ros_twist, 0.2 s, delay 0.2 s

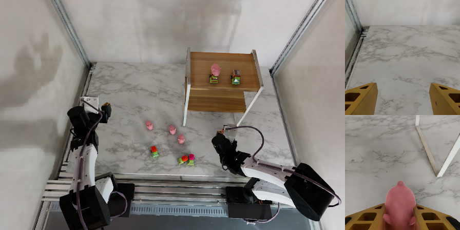R 269 -206 83, 85 -13 -51, -16 -99 -2, 21. L 336 369 212, 93 -2 -36, -2 -100 0, 49. Camera -127 47 978, 48 0 -88, 3 -100 2

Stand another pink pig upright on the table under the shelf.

right_twist: {linear: {x: 0.114, y: -0.018, z: -0.093}, angular: {x: 0.05, y: -0.05, z: -0.09}}
right_gripper: {position: 0.019}
left_twist: {linear: {x: 0.000, y: 0.000, z: 0.000}, angular: {x: 0.00, y: 0.00, z: 0.00}}
left_gripper: {position: 0.050}
